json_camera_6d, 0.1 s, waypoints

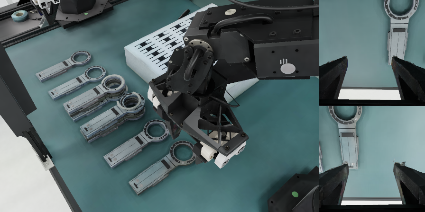R 45 62 429, 0 63 78, 62 61 -49, 50. L -287 -231 684, 1 63 78, 61 61 -50, 49. Camera 510, -1 -64 -77
{"right": {"position": [0.045, 0.062, 0.429], "rotation": [0.783, -0.483, 0.392, 0.622, 0.608, -0.493], "gripper": 0.050}, "left": {"position": [-0.287, -0.231, 0.684], "rotation": [0.789, -0.485, 0.377, 0.614, 0.610, -0.501], "gripper": 0.049}}

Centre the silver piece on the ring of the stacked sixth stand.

{"right": {"position": [0.046, 0.065, 0.428], "rotation": [0.784, -0.483, 0.389, 0.620, 0.606, -0.498], "gripper": 0.050}, "left": {"position": [-0.287, -0.230, 0.681], "rotation": [0.791, -0.479, 0.380, 0.611, 0.611, -0.503], "gripper": 0.050}}
